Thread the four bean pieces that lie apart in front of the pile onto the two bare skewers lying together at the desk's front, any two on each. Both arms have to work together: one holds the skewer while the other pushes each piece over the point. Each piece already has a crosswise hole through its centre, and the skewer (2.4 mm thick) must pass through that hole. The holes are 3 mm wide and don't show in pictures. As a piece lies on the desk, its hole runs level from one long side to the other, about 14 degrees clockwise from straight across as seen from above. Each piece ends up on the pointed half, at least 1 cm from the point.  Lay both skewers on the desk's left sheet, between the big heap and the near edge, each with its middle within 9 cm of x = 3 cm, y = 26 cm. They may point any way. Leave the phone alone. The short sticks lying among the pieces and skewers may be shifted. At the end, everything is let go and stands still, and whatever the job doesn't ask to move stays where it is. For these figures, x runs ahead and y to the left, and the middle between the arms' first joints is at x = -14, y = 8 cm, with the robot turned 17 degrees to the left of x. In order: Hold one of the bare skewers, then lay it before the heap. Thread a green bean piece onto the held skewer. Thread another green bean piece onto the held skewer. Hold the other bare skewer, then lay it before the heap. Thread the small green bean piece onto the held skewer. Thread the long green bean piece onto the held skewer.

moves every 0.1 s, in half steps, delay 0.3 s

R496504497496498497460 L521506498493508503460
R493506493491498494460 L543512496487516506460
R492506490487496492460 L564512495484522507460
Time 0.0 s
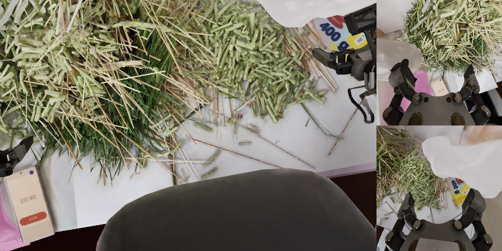C580 R574709332467560573592504539121e587700213 L410701284509559580599502487121e434690166

R489506492487494492468 L572512495482526507460
R492502497493496495480e535488510 L553508497487520506460
R493504495491496494492e543484510 L551508499487518506460e445486510
R494510489486494489500 L564512495482522507467e428480517
R493506493491496492500 L552510495486520508481
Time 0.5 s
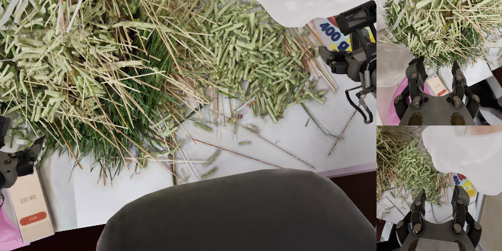C580 R572712330468568566591503541062e589699215 L422705282518569570596505471055e428689167

R493504495493496495500e536484513 L551510497487520506493
R492510490487496492500e550476517 L564514495482524507500e431480542
R497508491490496490500 L551508497487520506500e427470534
R495504493491494492500 L548514492486520508500
R494508491487496492500e541474522 L560518493482522507500
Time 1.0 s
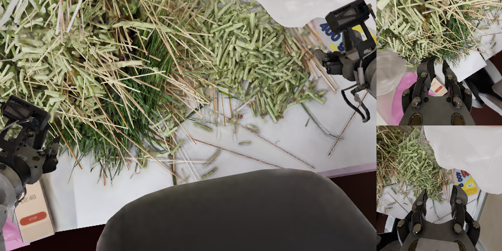C580 R570714327470576558590502543058e597696218 L435708281524579556589504455014e416686173

R495506495491496494500e551468521 L558512496487520506500e453480559
R499506494492494490500 L555512498489520506500e450474562
R497508491488496490500 L560518493486524512500
R493506495489496492500e534470524 L552514495488520508500
R495506495489496492500e544462528 L555510498495524507500e481486562
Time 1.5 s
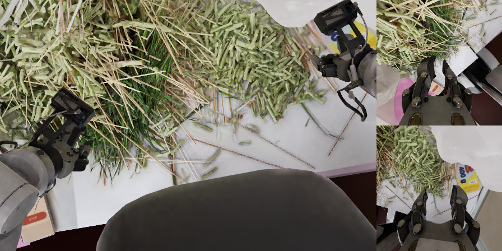C580 R569716325473583549589501546058e606690223 L450712279528587540580502440014e403682186

R502510490486494487500 L562516493494532511500e470472576
R498508489486494489500 L565520489493536515500
R492508490485494491500e522468536 L565520491495534515500
R495504495491496494500e532462528 L543512496498522510500
R504504499495492493500 L545512496497522508500e500476565
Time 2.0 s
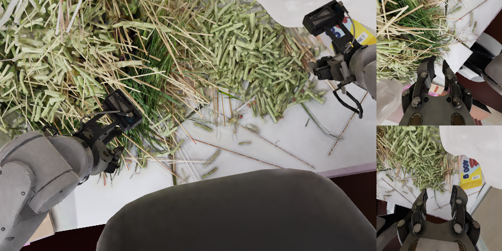C580 R567718322479590538587500550058e612684230 L464716277528593526563502423014e399678203

R499508494495488495500 L558518494494528511500e509472587
R497508493496492497500e525470511 L545512496498522510500
R497506493498490498500e533460510 L545512496498522510500
R504508491499484494500 L558518492496528511500e530476581
R501506492499488496500 L548512494497522508500
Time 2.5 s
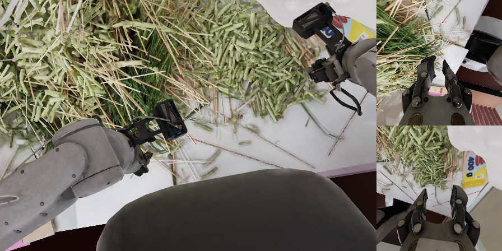C580 R565720320480593529583501556058e616679235 L478720275524596516543504410014e399673222

R499508494498488498500e521470510 L545512498498522510500
R497510491498484498500e524462512 L558520492496528513500e550476574
R505506493499490496500 L548514492496522509500e537470564
R501506494499488496500 L539512499498524510500
R497510491498482498500 L545516498496530513500
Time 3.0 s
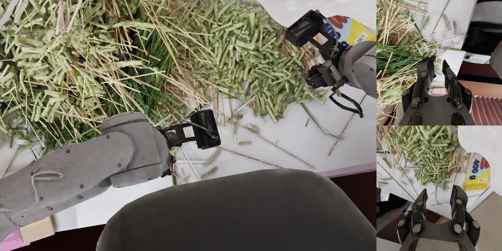C580 R564722318478594525576500565058e621672237 L490724273518598508524504403014e407670237

R498512487496482497500e514470511 L560520495494534513500
R498512487496482497500e516466513 L559524500496532513500e575472556
R506510491499484494500 L558532504500524510500e571476545
R503508494499488496500 L557538510503516507500
R499508494498488498500 L557542510501514504500
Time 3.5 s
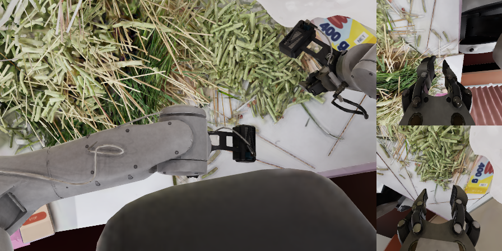C580 R563725315477595519564500577058e624667238 L505729271508600499495500400014e423665252

R501504496498492500500e507482507 L536526504500508502500e543478522
R499504496498492500500e508478510 L531530506499510504500e546470525
R505504497498490498500 L533536520503514507500
R501506496498490498500 L538536515503514507500
R501504496500494498500 L533530510501510504500
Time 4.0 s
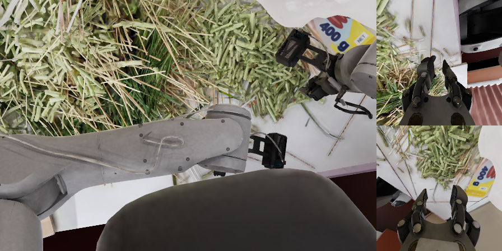C580 R563727313477596516557500582058e625664240 L517737273505600499484500401014e438662258

R498502498 L520518504e532478512
R498502498500496500500e505484507 L513516504500504502500e528472513
R499504496498494500500e507482507 L512514512503508505500
R504502499 L515514507502506502500
R502500500500498498500 L513512504502504500500
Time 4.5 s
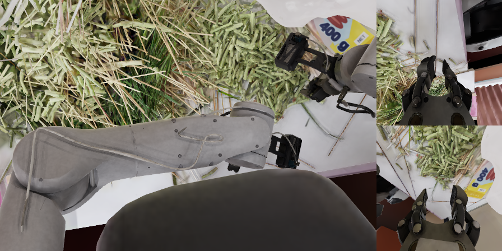C580 R563728312477596514552500585058e625663241 L524744275502600499475500403014e449659260

R500502498 L508512503500504502500
R500502498500496500500 L508510501e520492502
L510508502500502500500e518490503
Re505486505 L507506505502504502500
R500502498e505484505 L508508503
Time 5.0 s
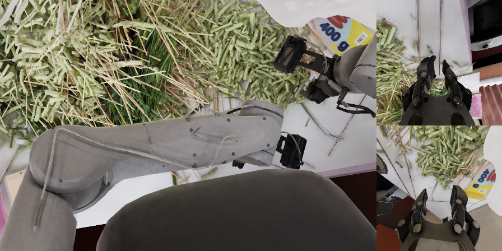C580 R563728312478597513549500587058e626661242 L527747277501600500471500404014e455657261

R504500501500498498500 L506506501
hold
hold
hold
hold
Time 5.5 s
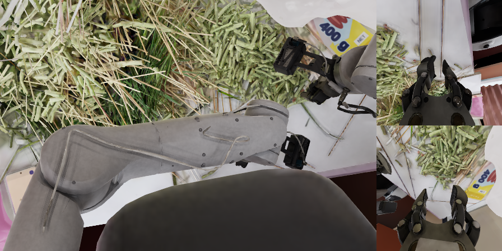C580 R563729311478597513548500588058e626659242 L529749278500600500470500405014e458657261

hold
hold
L498514498
L497526495
L493528493
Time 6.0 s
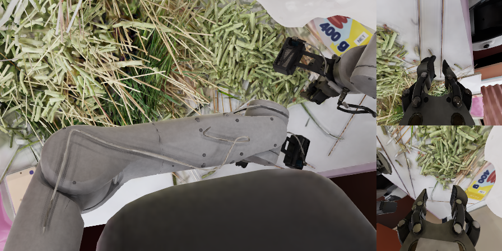C580 R563729311478597513548499588058e626659243 L529749278500600500469500405014e458657260

L495518495
L497514495
L498514498
L498514498
L498510498
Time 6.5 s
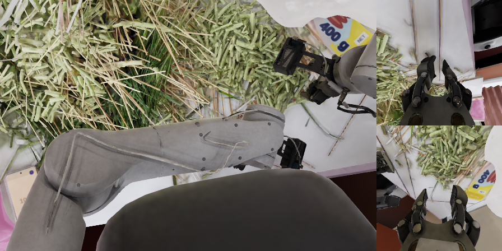C580 R563729311478597513548500588058e626659243 L528754277500600500469500405014e458659260

L498508498e496516491
L500510500e497518491
L500510498
L498506502
L498504502
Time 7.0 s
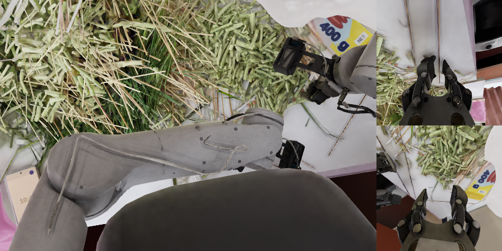C580 R563729311478597513548500588058e626659243 L528757276500600501469501405014e459661258

L500504502
hold
hold
hold
hold
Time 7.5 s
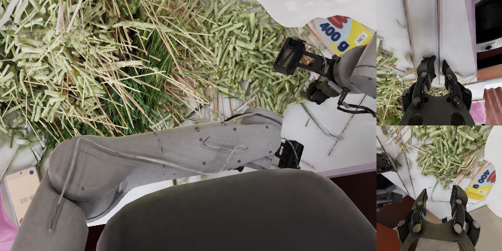C580 R563729311478597513548500588058e626659243 L528758276500600500469500405014e459662258

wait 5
L498504500
L498504500500500500486
L496502497500500500486
L496502497500500500495
hold
hold
hold
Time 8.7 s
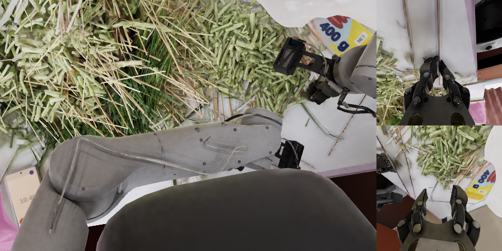C580 R563729311478597513548500588058e626659243 L528758276500600501469501405001e459662258

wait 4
L500474498500494500500
L505446497500486500500
L487436494500480498500
L461444489500476498500
L463466491500484500500
R482502485500504500500 L459482491500484498500
R467506472500510500500 L444490486500476498500e437480509
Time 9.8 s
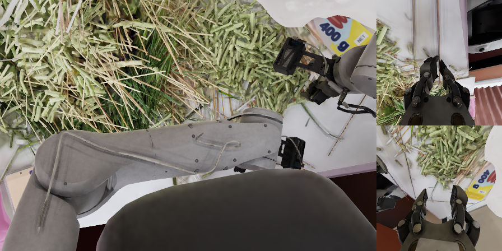C580 R563729311478597513548500588058e626659243 L525749274500600500481500402001e454660259

R467508468e502496500 L445494490500480500500e447474511
R460508462498506500500e500498502 L445494492502486500500
R455506459500512500500 L435494486500484500500
R445506454500512502500 L430498485500482500500
R444510451500512502500 L433496488500484500500
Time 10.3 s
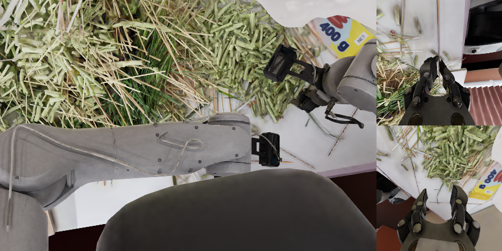C580 R557730306479597514555499584058e626660242 L512746271500600500500500400001e438656261

R442510449500510500500 L431496486500486500500e438472493
R444508447498510500500 L433496486500488500500e441470491
R442508449498510502500 L429496487
R442508451498512502500 L429496487
R442508449498510502500 L431496488
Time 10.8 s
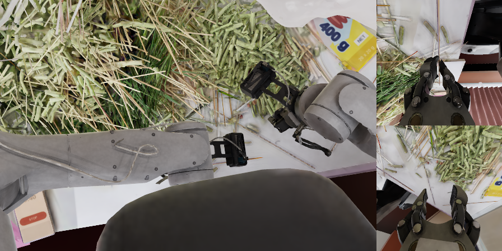C580 R546731297481597518565498576058e624664243 L496746267500600500513500401001e423654258

R442510451500512502500e474520520 L433496488
R444512451500518502500e469520523 L431496486
R447508458500516502500 L431496488
R445514454498510502500 L431496488
R443522453500506502500 L429496487
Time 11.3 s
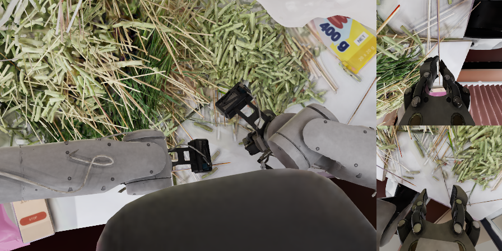C580 R532734284484597521577499564058e616671246 L476746263500600500515500401001e407648251

R446524452498504502500 L433496486
R451532455498504502500 L435496486
R456534462498504500500 L439496489
R464530465e467524504 L447498490
R468522472498502502500 L459496493e471494460
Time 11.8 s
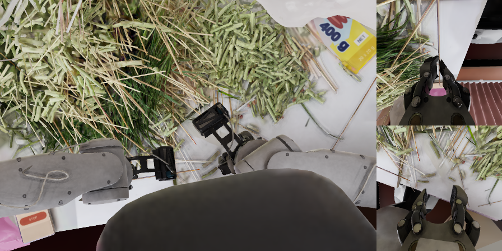C580 R521739276486596522581499558058e608678248 L460745260500600500515500401001e395644243

R480514484 L478496496e481500472
R484512485 L484496497
R484514487500502500500 L482496497
R484514485 L480498498
R486510487 L484498499
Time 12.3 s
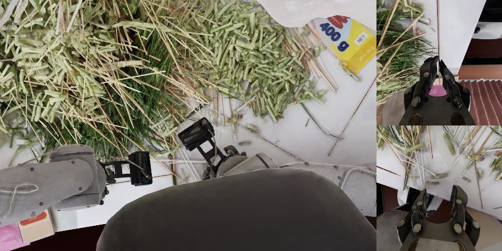C580 R514745270486597521583500556058e602683248 L450745258499600500515500401001e387641234

R490508490500502500500e489516482 L488496500
R491506492e489518480 L490496498
R490508488 L492496499
R489506492 L492496501
R491506492 L490496500
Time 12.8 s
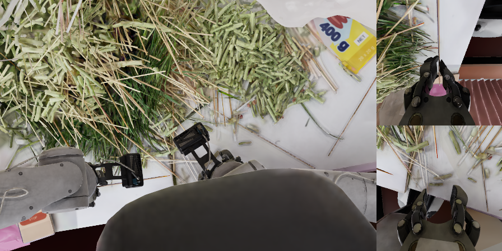C580 R512747268487597522584499554058e599686247 L445745257499600500515500401001e385640230

R493504493 L494496501
R497502495e496508487
Re498508487 L504496503
R496500497 L504498503
hold
